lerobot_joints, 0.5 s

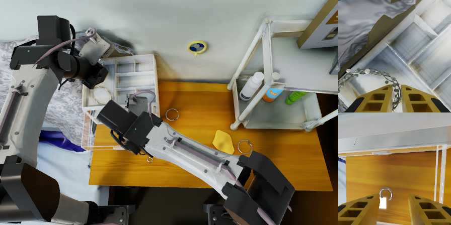R joints 55 105 79 -43 10 54, 262 102 110, 34 20 -92, 2 -98 -20, 32. L joints 2 99 89 -55 17 37, 417 195 199, 43 -28 -86, -62 -78 -5, 7. Camera 65 -4 776, 35 0 -94, -1 -100 0
{"right_j1.pos": 55.5, "right_j2.pos": 105.0, "right_j3.pos": 79.1, "right_j4.pos": -42.9, "right_j5.pos": 10.5, "right_j6.pos": 54.4, "right_grip.pos": 34, "left_j1.pos": 1.8, "left_j2.pos": 99.2, "left_j3.pos": 89.5, "left_j4.pos": -54.5, "left_j5.pos": 17.4, "left_j6.pos": 37.3, "left_grip.pos": 8}

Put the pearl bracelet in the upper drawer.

{"right_j1.pos": 59.9, "right_j2.pos": 100.2, "right_j3.pos": 84.8, "right_j4.pos": -52.4, "right_j5.pos": 15.0, "right_j6.pos": 58.4, "right_grip.pos": 35, "left_j1.pos": 1.5, "left_j2.pos": 99.1, "left_j3.pos": 89.4, "left_j4.pos": -54.9, "left_j5.pos": 17.2, "left_j6.pos": 37.0, "left_grip.pos": 4}
